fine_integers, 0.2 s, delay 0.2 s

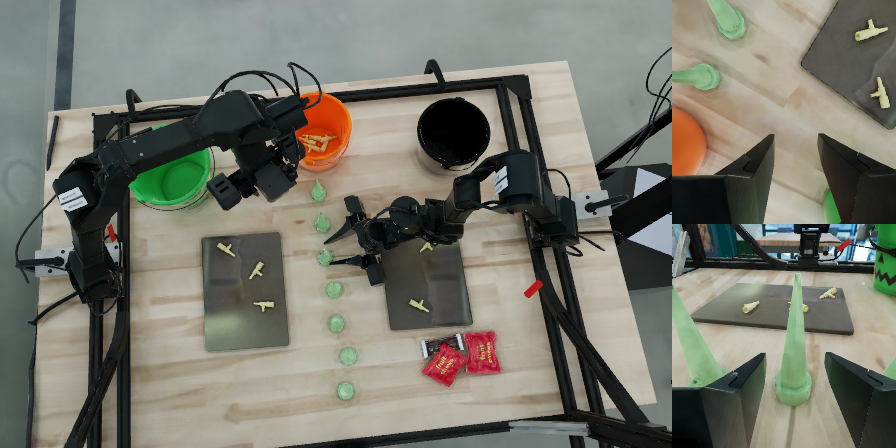R 7 -10 45, -16 95 -26, 99 17 0, 40. L 138 111 123, -16 0 -99, -53 84 9, 29. Camera -194 -6 1035, 25 -2 -97, -11 -99 -1
721,-973,4454,-12583,-14905,-9611,4022,13768,11103,12303,8358,-28713,-680,2890

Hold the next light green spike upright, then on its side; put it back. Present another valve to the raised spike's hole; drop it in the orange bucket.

1386,-2284,4798,-12523,-14927,-9606,4046,11670,12238,11270,5089,-29104,-1273,3038
